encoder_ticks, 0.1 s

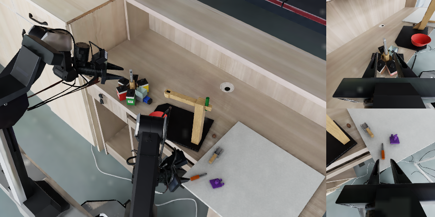R joints 36 147 -29 -69 -53 46, 337 -232 58, 71 -41 -57, -49 -87 1, 27. L joints 3 148 -56 -78 -45 24, 507 247 136, 69 -67 -27, -72 -68 -14, 39. Camera -151 -547 1073, 50 43 -75, 65 -76 0
2462,3716,1723,1264,1445,2571,27,2084,3731,1410,1162,1531,2319,39

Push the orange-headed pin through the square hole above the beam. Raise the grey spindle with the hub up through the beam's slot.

2462,3717,1723,1264,1445,2571,28,2073,3745,1407,1158,1553,2272,30
